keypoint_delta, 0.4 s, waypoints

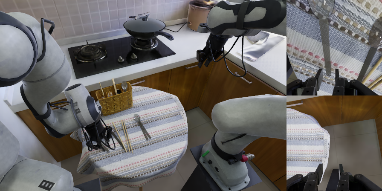R 301 486 669, -12 99 12, 95 8 31, 35. L -189 767 367, 25 94 -24, 67 1 74, 28. Camera 791, 0 73 68, 100 0 0

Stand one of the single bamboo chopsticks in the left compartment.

R500500500505500501496500499 L519404525484509527470512528
